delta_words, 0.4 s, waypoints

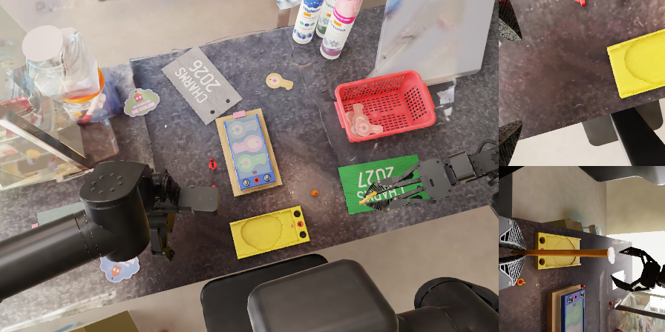R 258 807 137, -85 48 -22, -25 1 97, 6. L -165 860 68, 8 96 -25, -7 -25 -97, 91. Camera 931, 0 97 26, 100 0 0

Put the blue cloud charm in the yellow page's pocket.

R right 0 tipaway 0 close 6 L left 150 down 29 near 68 tipaway 15 cw 14 tipleft 3 close 1
